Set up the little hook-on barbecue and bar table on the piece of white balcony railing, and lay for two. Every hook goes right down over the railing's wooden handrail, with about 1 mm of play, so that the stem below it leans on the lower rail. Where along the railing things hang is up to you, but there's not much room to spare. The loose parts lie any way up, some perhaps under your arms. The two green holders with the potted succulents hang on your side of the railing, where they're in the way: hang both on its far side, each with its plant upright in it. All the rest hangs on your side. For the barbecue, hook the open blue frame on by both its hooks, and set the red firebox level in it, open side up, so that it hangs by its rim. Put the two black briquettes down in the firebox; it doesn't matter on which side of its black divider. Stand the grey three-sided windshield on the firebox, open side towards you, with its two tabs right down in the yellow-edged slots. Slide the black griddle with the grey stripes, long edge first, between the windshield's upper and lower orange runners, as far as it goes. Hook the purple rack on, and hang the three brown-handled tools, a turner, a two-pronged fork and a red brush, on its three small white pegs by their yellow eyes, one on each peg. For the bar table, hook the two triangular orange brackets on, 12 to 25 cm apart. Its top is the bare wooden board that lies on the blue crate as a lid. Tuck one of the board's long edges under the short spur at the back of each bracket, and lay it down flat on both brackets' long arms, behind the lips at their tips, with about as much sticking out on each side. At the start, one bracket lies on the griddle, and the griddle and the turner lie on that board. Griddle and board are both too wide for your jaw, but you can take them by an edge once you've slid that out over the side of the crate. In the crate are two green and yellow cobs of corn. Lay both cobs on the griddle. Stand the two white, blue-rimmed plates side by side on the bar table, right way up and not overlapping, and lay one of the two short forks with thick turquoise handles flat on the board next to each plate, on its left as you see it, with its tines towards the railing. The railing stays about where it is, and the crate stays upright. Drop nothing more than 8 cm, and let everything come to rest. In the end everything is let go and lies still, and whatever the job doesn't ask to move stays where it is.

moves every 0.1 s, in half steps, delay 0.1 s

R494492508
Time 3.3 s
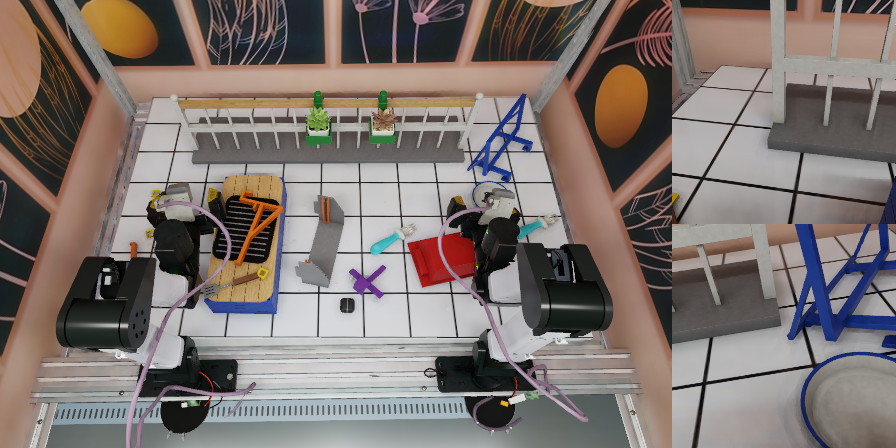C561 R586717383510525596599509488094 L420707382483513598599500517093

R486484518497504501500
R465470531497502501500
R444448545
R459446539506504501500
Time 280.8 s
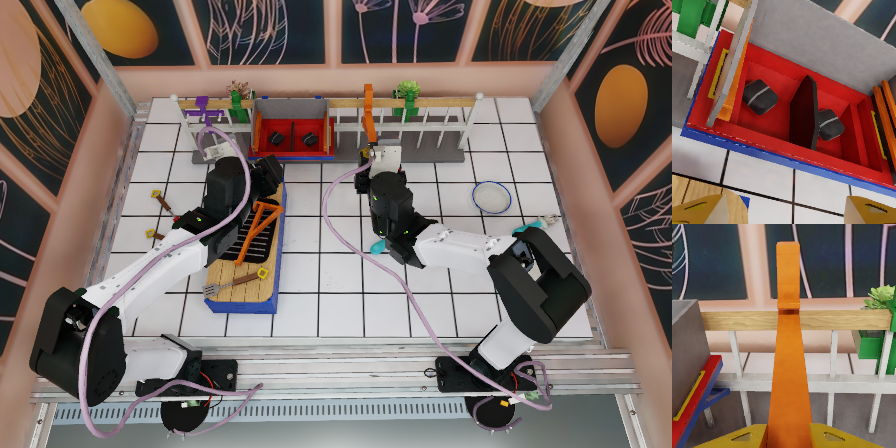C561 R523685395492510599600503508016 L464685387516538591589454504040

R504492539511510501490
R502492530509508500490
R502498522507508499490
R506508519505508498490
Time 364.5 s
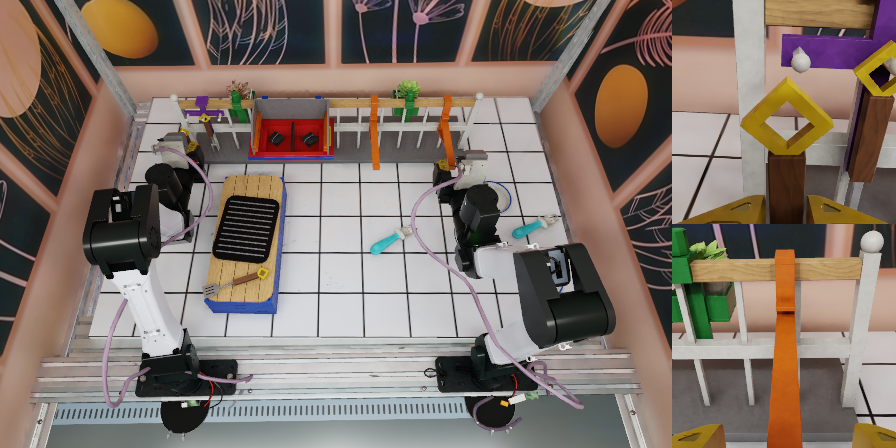C561 R569697396499510599600500501048 L414709419499508600600496502011

L509472509512500504490
L509468509514500503490
L508468506514502503490
L509468505512502502490
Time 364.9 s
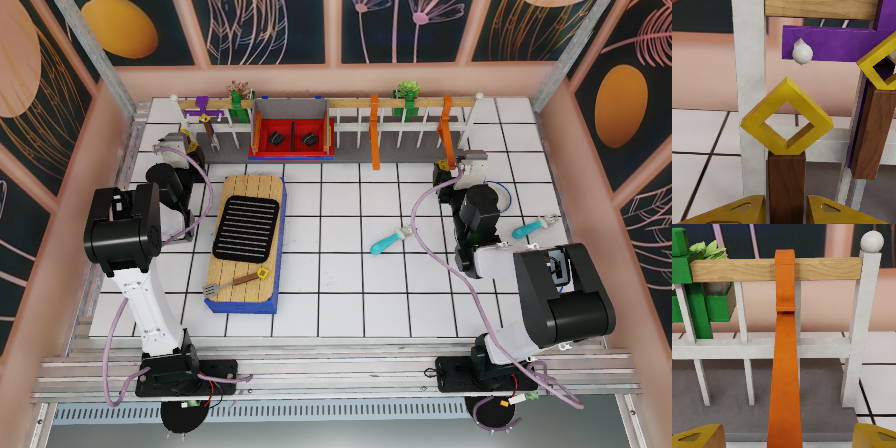C561 R569697396499510599600500501048 L414710420499508600600496502011

L509466505514502503490
L509466505514500503490
L509466505514500503490
L507470504512500504490
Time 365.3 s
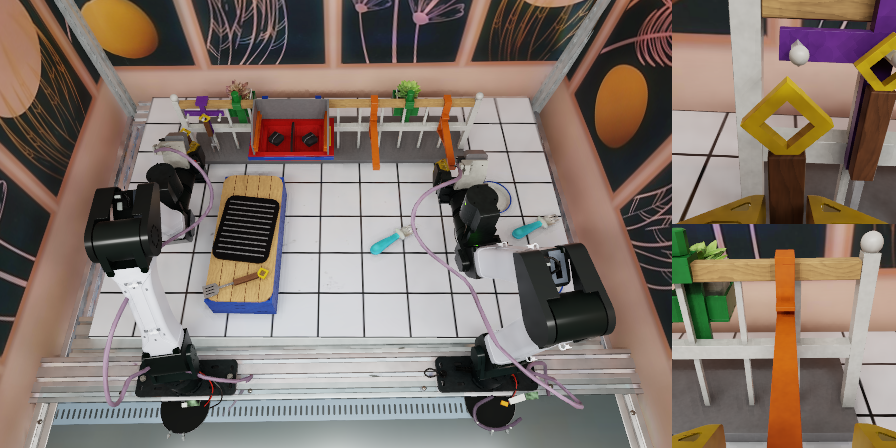C561 R569697396499510599600500501048 L414709420499507600600497501011

L499478502508500502490
L496486500
L496492500
L496494500
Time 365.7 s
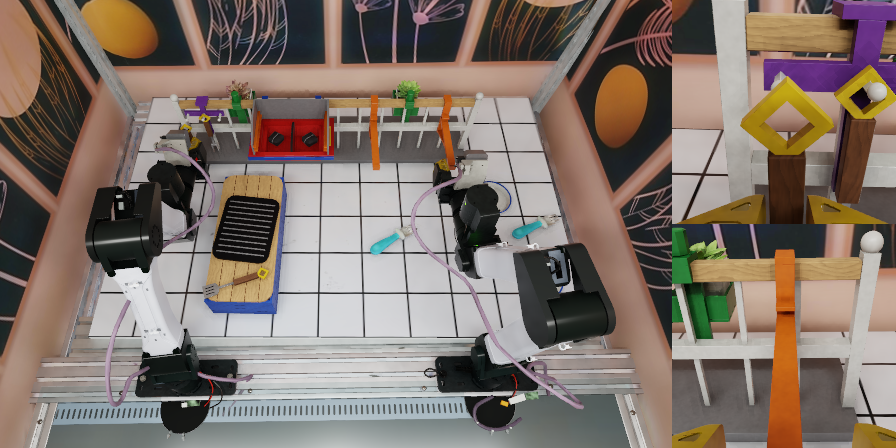C561 R569697396499510599600500501048 L416706421500503600600498500011

L496496500
L497498501
hold
L499498506
L496500512497498501490
L498502512
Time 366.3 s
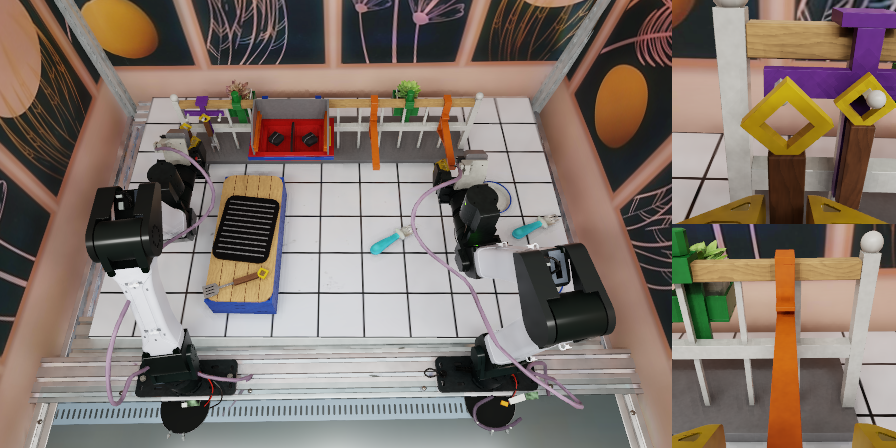C561 R569697396499510599600500501048 L415705421500502600600498500011

L495512513493498501490
L495522513489498499490
L495528513487498500490
L497534510487498500490
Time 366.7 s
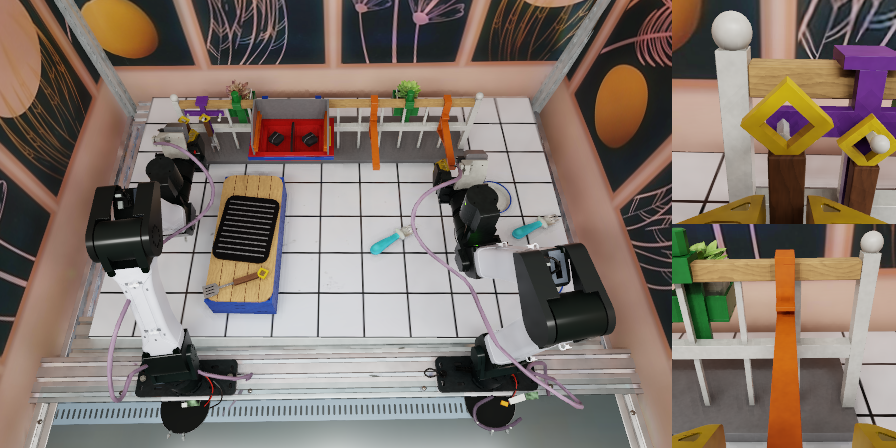C561 R569697396499510599600500501048 L415702424500498600600499500011

L497540505485498499490
L497542501486498497490
L497542501486498497490
L497540501488498498490
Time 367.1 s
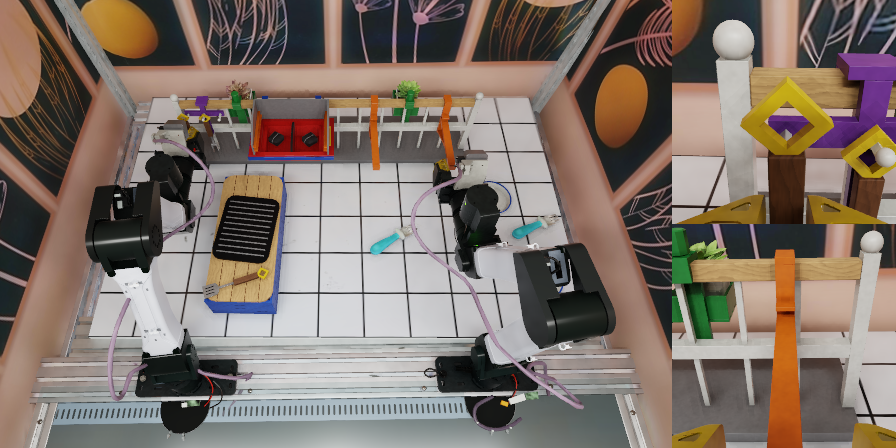C561 R569697396499510599600500501048 L415701424499499600600499501011

L497540501488498498490
L497536501488498498490
L498526499492500498490
L498512499
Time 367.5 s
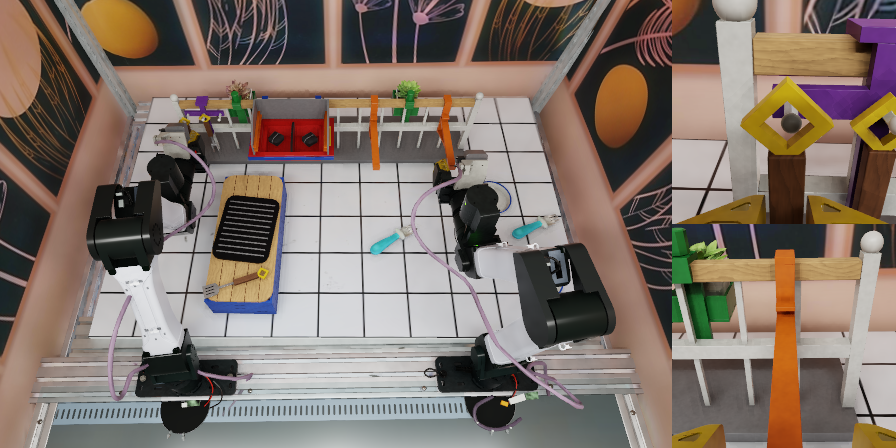C561 R569697396499510599600500501048 L414705424498503600600499502011

hold
hold
hold
hold
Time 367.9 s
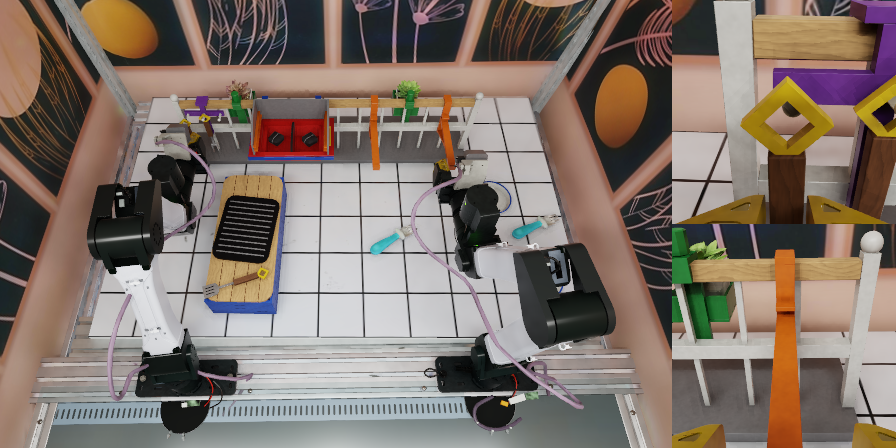C561 R569697396499510599600500501048 L414706424498504600600498502011

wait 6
L503498504
L501498507
L501498512
L500494513
L500492516
L499494515
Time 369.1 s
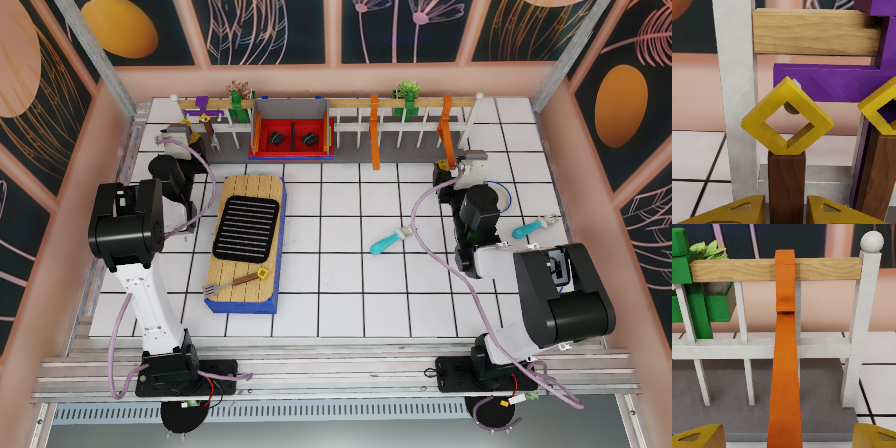C561 R569697396499510599600500501048 L414707425498504600600498502011

L500498513
L501500507
L500500504
L500500504
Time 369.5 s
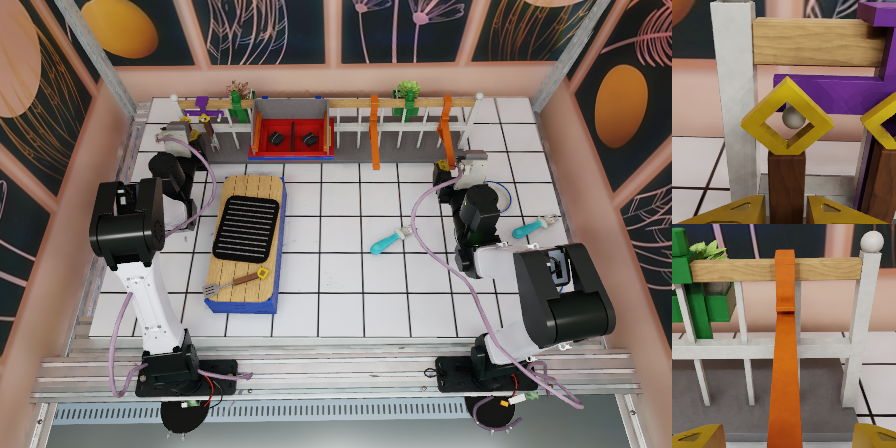C561 R569697396499510599600500501048 L414707427498503600600499502011

L501500503
L501500503
L501500503
hold
L502500505
L502502505
L502502510
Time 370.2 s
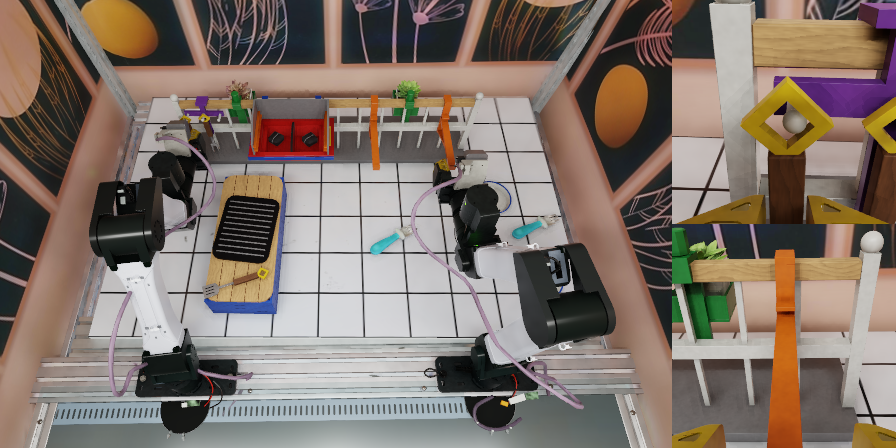C561 R569697396499510599600500501048 L414706427498504600600498502011

L503506511
L502508513
L503508511
L503506506
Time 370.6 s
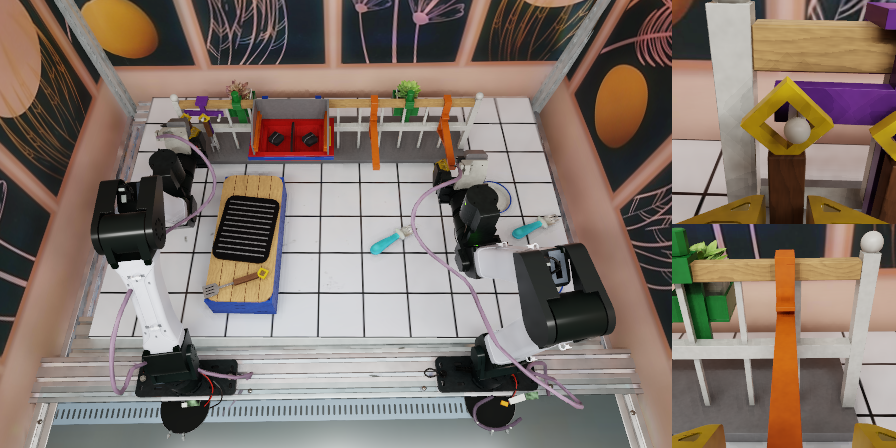C561 R569697396499510599600500501048 L414707429498504600600498502011

L504502502
hold
hold
hold
hold
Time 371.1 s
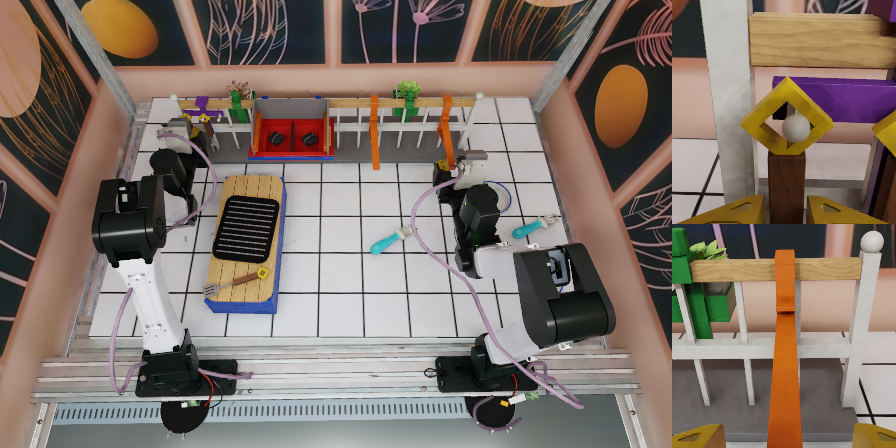C561 R569697396499510599600500501048 L414707430499504600600498501011

hold
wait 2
L500500500500500500518
L500500500500500500518
L500500500500500500514
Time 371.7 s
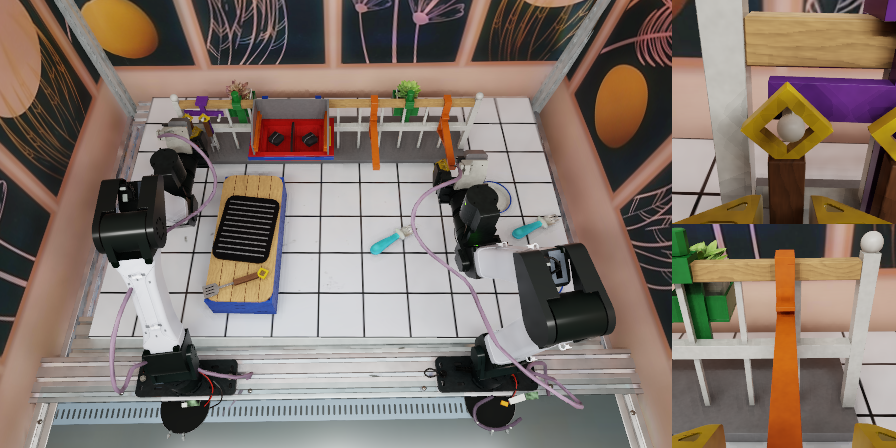C561 R569697396499510599600500501048 L414707430499504600600498501013

hold
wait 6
L499496488
L500492475
L497484462502500501500
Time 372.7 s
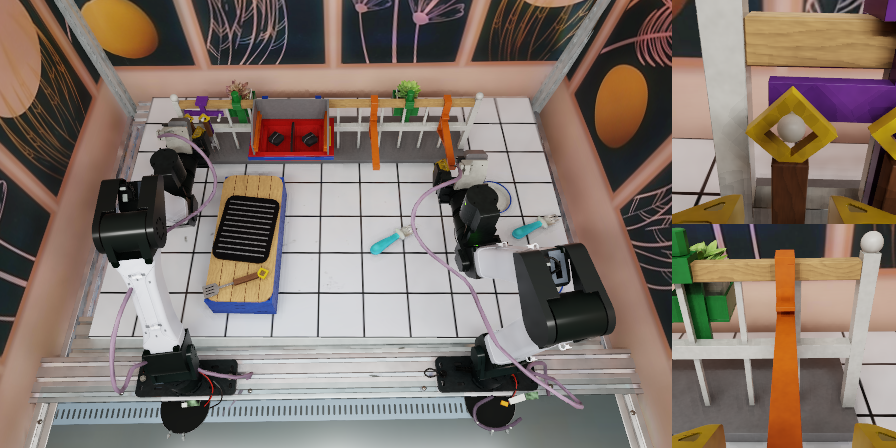C561 R569697396499510599600500501048 L414708430499504600600498501027

L496472452504500500500
L494452444508500502500
L494436443512502502500
L498444440504504505500
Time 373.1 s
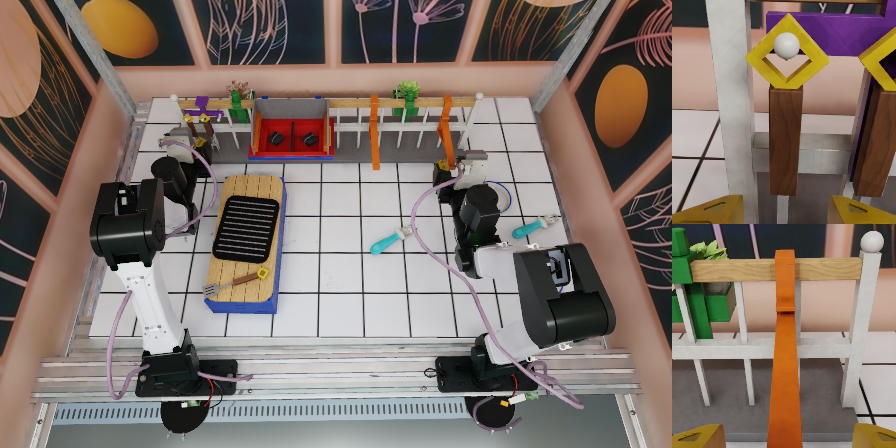C561 R569697396499510599600500501048 L415711424499509600600498501027

L504460438494508506500
L509464437484512509509
L515468433474514511509
L521456436472518514505
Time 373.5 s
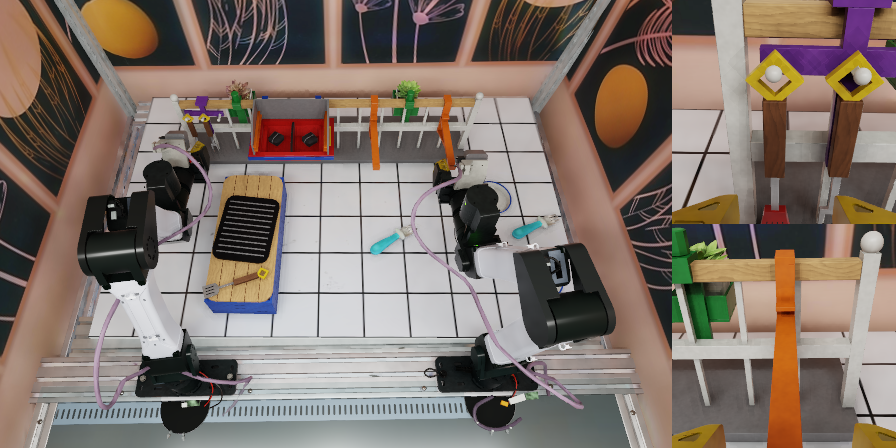C561 R569697396499510599600500501048 L416705416502513599600499498033

L524450438471520516500
L527448437470520518500
L529444438471520521500
L533442438471522521500
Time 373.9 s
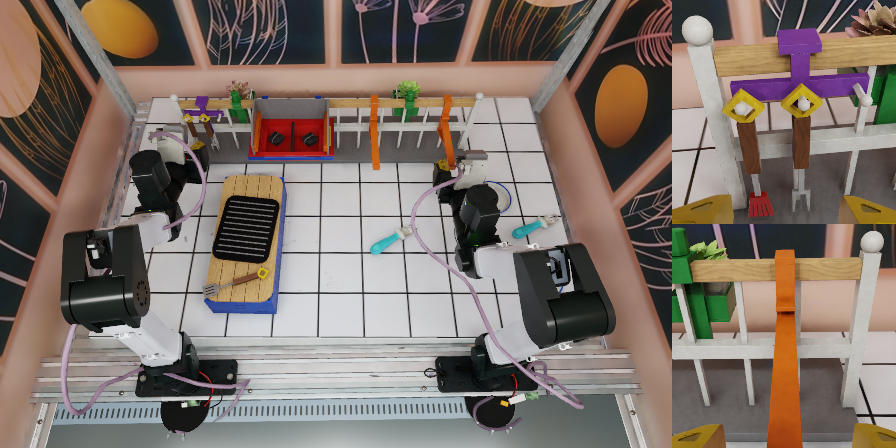C561 R569697396499510599600500501048 L420695408509524597599504490036

L539442435473526522500
L542460425470528522500
L547478416466528525500
L550494411462530525500
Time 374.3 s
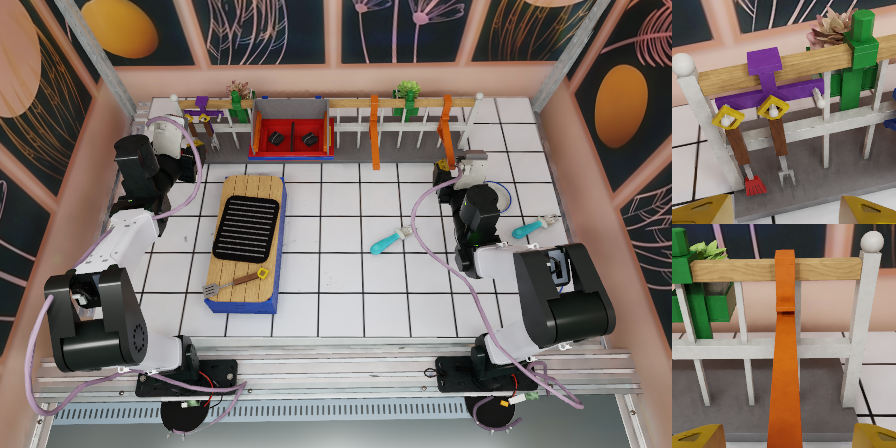C561 R569697396499510599600500501048 L423685402514533593598511482036

L547500407462530525500
L540504404461528527500
L535506401462526529500
L533506400462526529500
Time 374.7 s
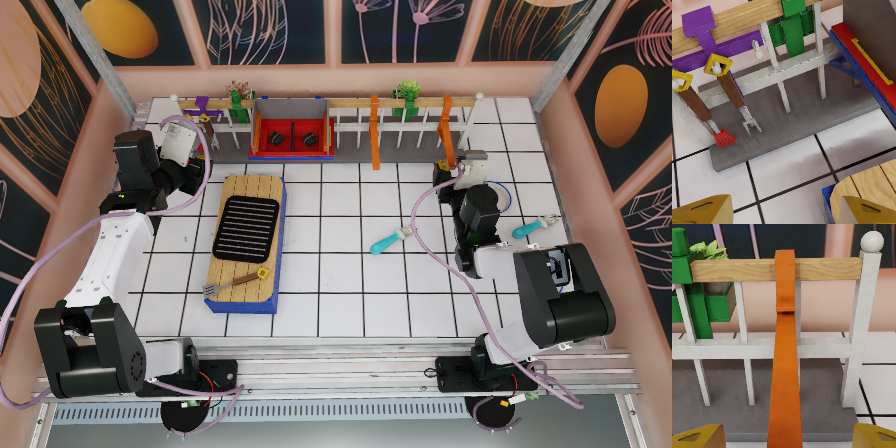C561 R569697396499510599600500501048 L430684391520551583593517468036

L526506401462524532500
L524506400461522531500
L523506399461522531500
L524508400460524528500
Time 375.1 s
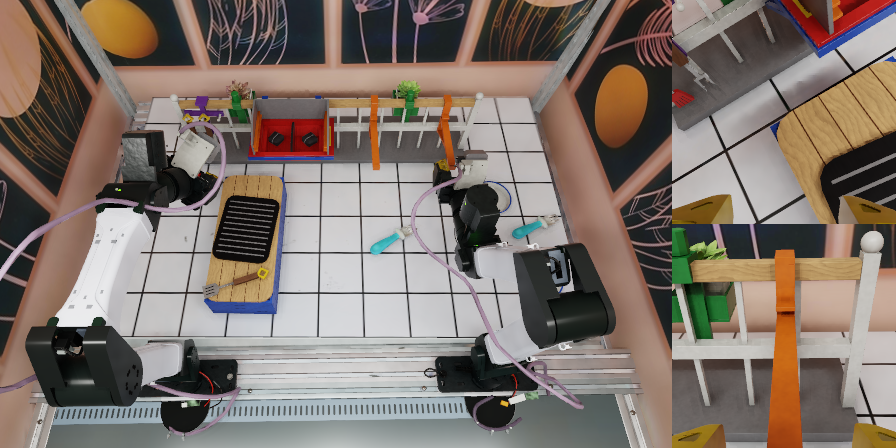C561 R569697396499510599600500501048 L437685379523570567584520450036

L523512399460524528500
L521516402457524529500
L520520404455522528500
L519520406455522528500
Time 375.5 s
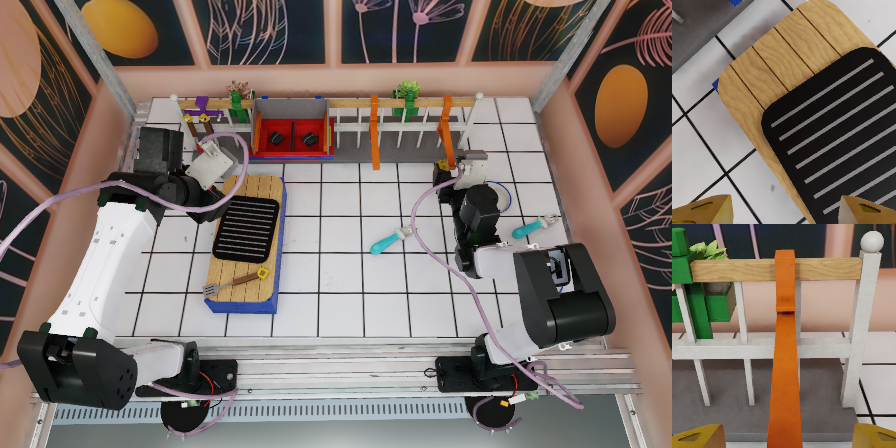C561 R569697396499510599600500501048 L444685367522583551575520436036

L517522405455522528500
L517526405457522529500
L517528405457522529500
L514544406457522529500
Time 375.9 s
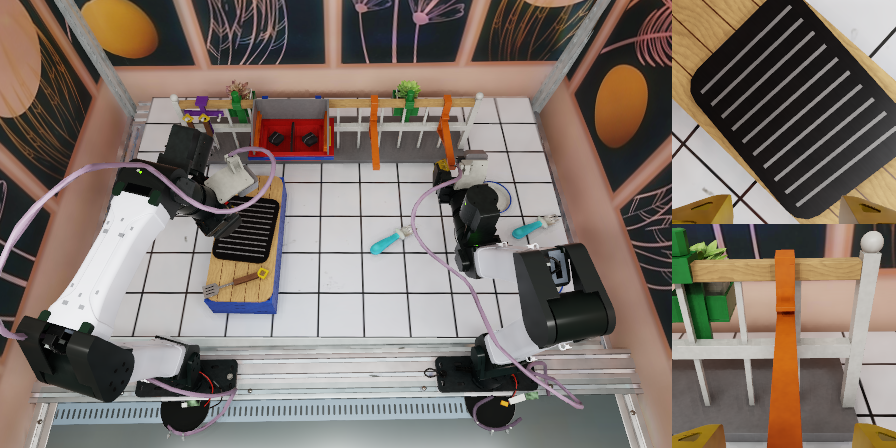C561 R569697396499510599600500501048 L450688356517593533563515424036

L507550411458518527500
L498546424464512524500
L494544431468508521500
L491544436471508521500
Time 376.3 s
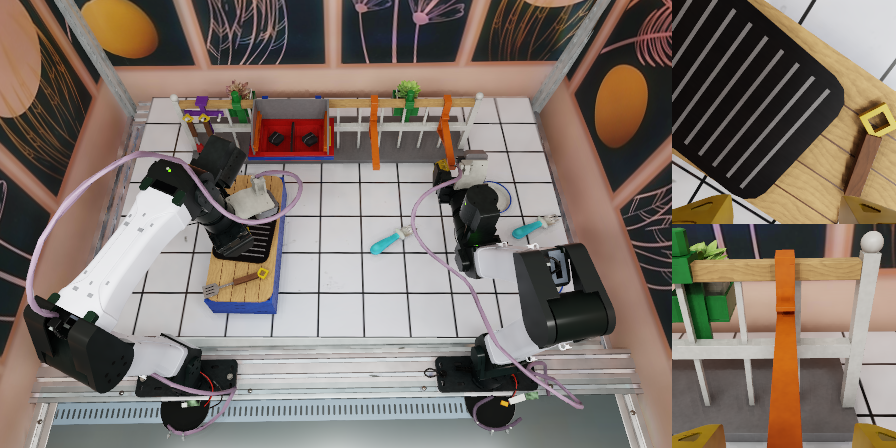C561 R569697396499510599600500501048 L456693348511598518553509416036

L488542437472508519500
L486538442474506518500
L485534447477504517500
L487528452478504515500
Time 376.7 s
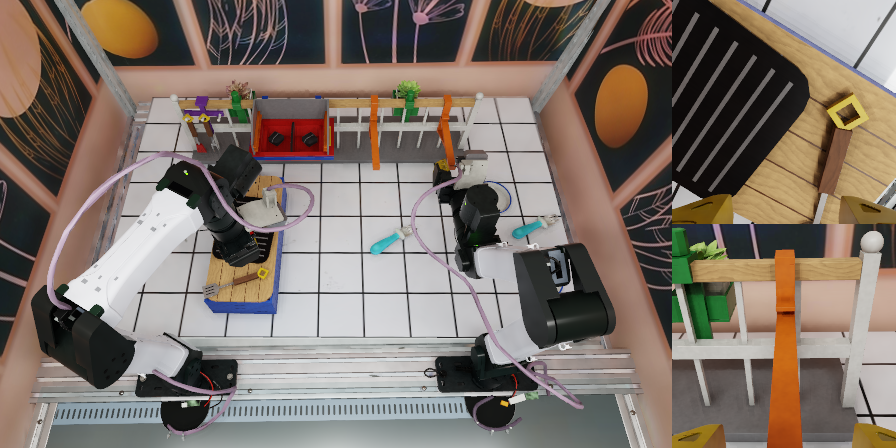C561 R569697396499510599600500501048 L458696343507599511548506412036

L488526455481504515500
L487524457482504513500
L487522457482506513500
L486522458482504513500
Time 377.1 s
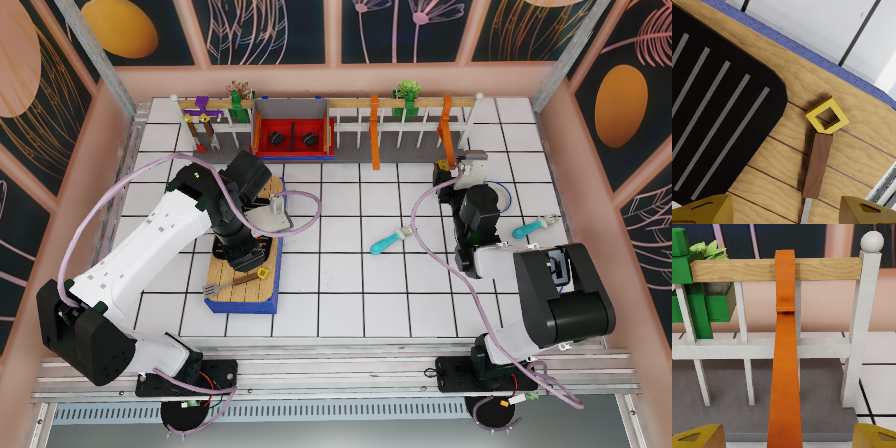C561 R569697396499510599600500501048 L460698341506600508545505411036

L481520463482502513500
L479518464484500512500
L475516466484500512500
L475516466485500510500
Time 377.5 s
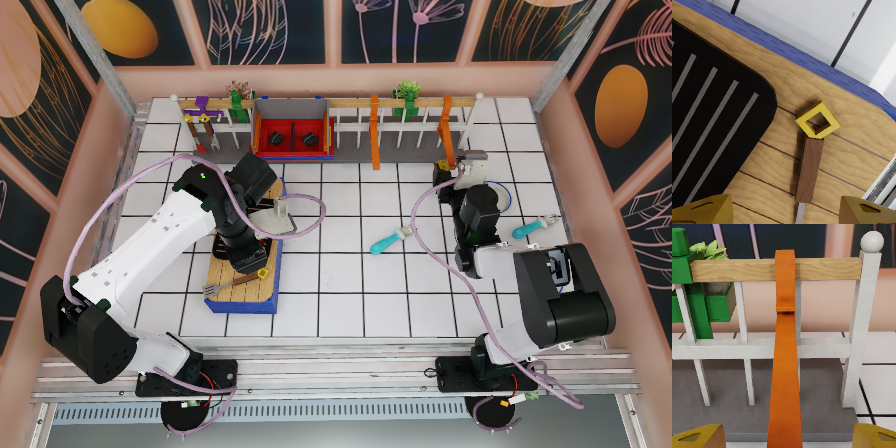C561 R569697396499510599600500501048 L461699341505600507543504410036

L475516466485500510500
L475516466485500510500
L478510470488500510500
L484504480492500507500
L490500488
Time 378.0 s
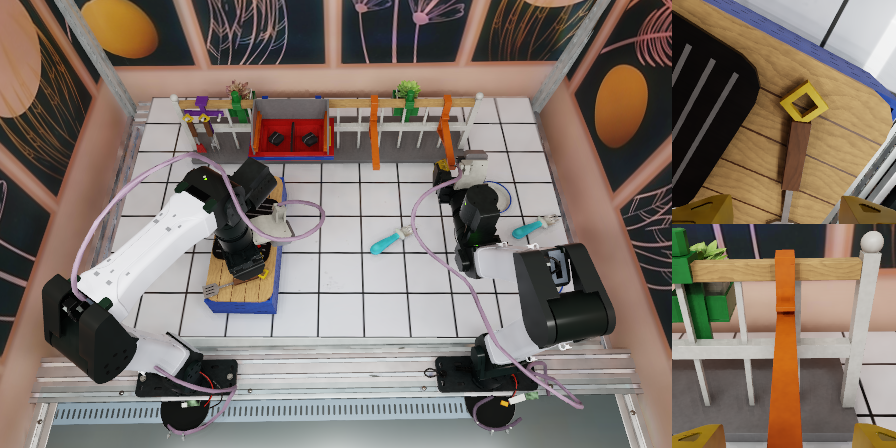C561 R569697396499510599600500501048 L459701337502600501543500410036

L494500494
L496500498
hold
hold
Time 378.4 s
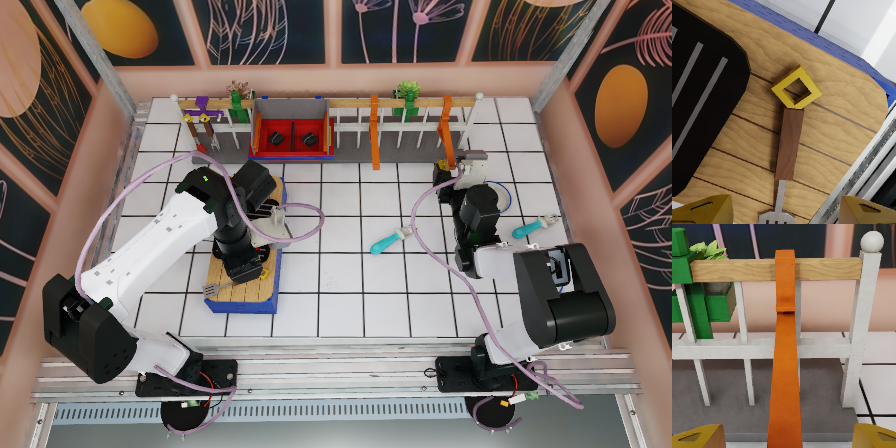C561 R569697396499510599600500501048 L458701336500600499543499410036

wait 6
L510508512507506495500
L518518521514514491500
L522538523514518491500
L523550524516522491500
L524538522514518491500
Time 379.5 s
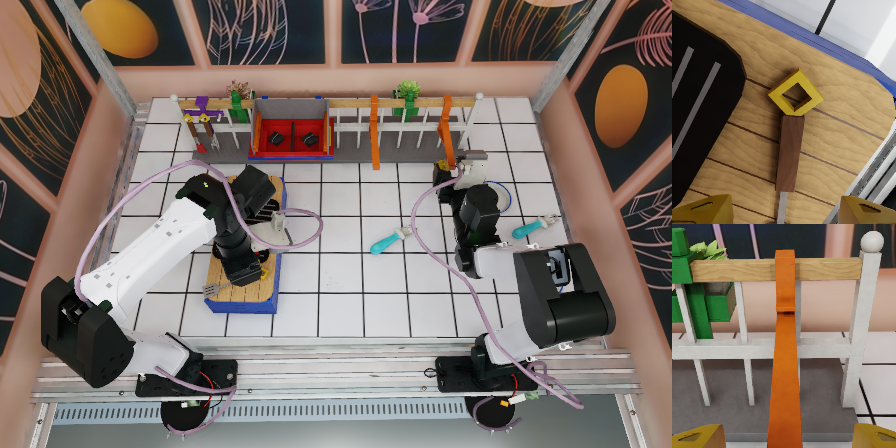C561 R569697396499510599600500501048 L458705336501600501540500408036

L522532523513512493500
L521526525511508492500
L516530520507506495500
L516524517507506495500
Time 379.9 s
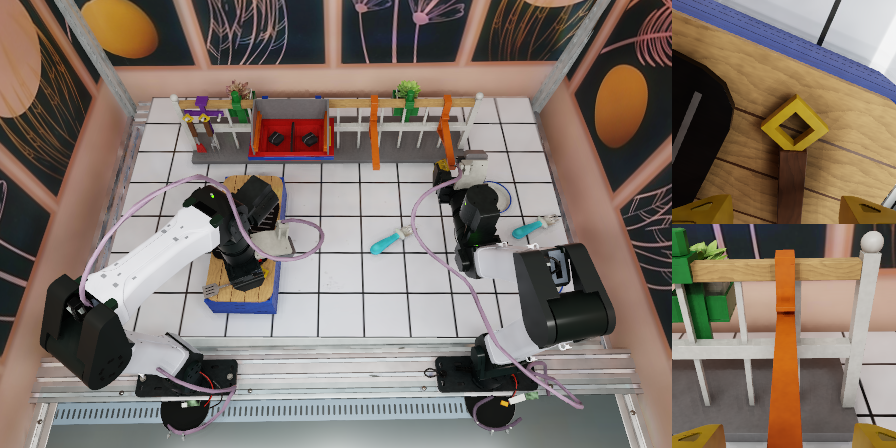C561 R569697396499510599600500501048 L459711336501600502536501407036

L513518514505504496500
L510518510503504499500
L508516506500504500500
L505518503
